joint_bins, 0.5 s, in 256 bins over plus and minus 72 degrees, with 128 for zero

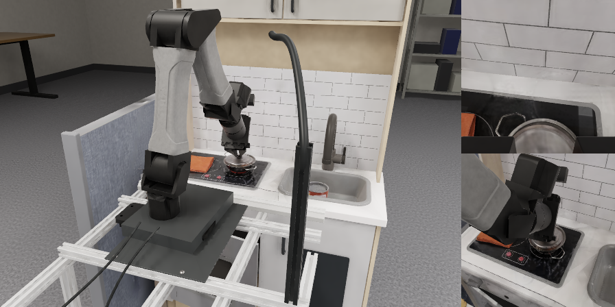R joints -8 102 39 24 -12 -10, 399 -31 121, 78 9 -62, 12 -99 1, 10. Camera -578 -332 554, 87 29 -39, 32 -95 0

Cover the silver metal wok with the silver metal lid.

128 128 128 127 128 128 0
